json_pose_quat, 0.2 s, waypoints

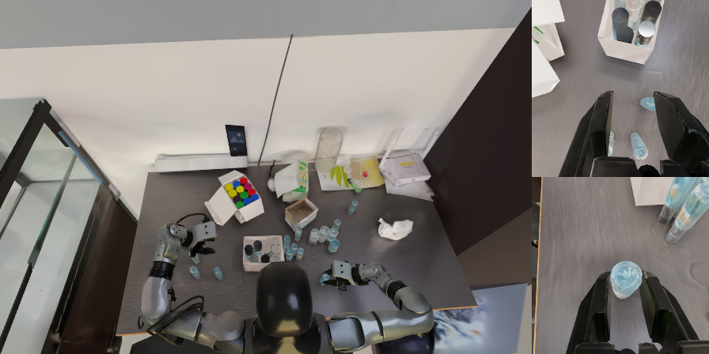R 194 -159 72, 10 77 -63, 99 -13 0, 22. L 273 215 194, 10 -57 -82, -98 -19 1, 34. Camera -84 49 1092, 57 -1 -82, -3 -100 0
{"right": {"position": [0.194, -0.159, 0.072], "rotation": [0.283, -0.680, -0.596, -0.320], "gripper": 0.022}, "left": {"position": [0.273, 0.215, 0.194], "rotation": [0.197, 0.735, -0.607, 0.229], "gripper": 0.034}}

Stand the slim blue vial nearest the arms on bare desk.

{"right": {"position": [0.193, -0.164, 0.069], "rotation": [0.278, -0.685, -0.594, -0.316], "gripper": 0.010}, "left": {"rotation": [0.197, 0.735, -0.608, 0.228], "gripper": 0.035}}
